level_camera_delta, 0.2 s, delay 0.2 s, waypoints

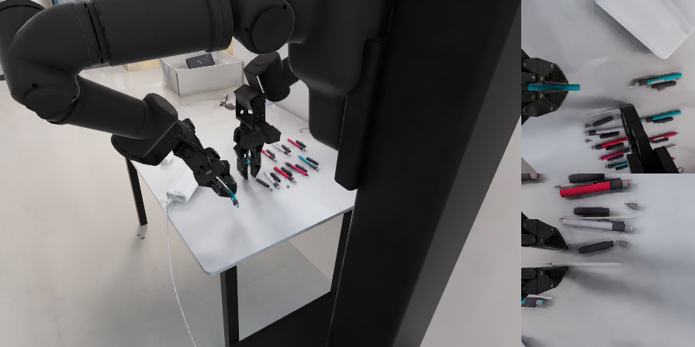R -33 604 940, -1 100 1, -84 0 -54, 24. L -77 560 792, 37 83 41, 83 -50 27, 11. Camera 617, 1 54 84, 100 -1 0

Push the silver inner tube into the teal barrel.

R500502499499499500496 L500500500500500500489
